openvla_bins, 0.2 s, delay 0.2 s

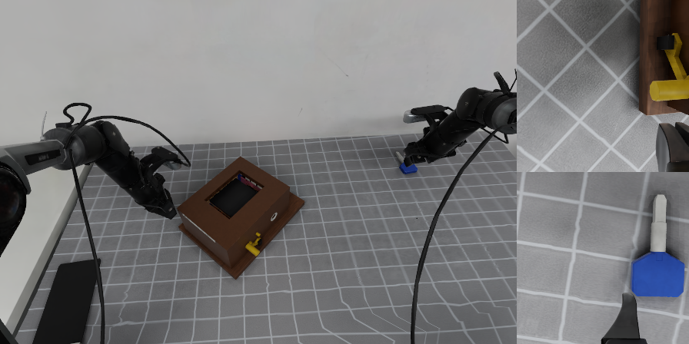R 408 -32 731, -3 42 91, 98 -17 11, 53. L -196 89 635, 34 65 68, 69 31 -65, 0. Camera 597, -3 -66 -75

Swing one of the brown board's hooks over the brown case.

128 128 128 128 128 128 137 128 131 130 128 128 128 0
